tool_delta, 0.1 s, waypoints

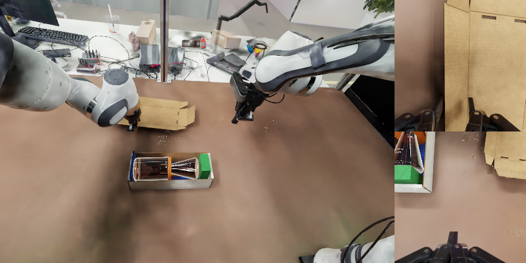R 221 537 523, -25 97 -3, -11 0 99, 0. L -190 695 598, 1 95 31, 2 -31 95, 39. Camera 717, 10 76 64, 99 -13 0

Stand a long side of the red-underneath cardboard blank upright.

R500500500500500500500 L499496500500500502476
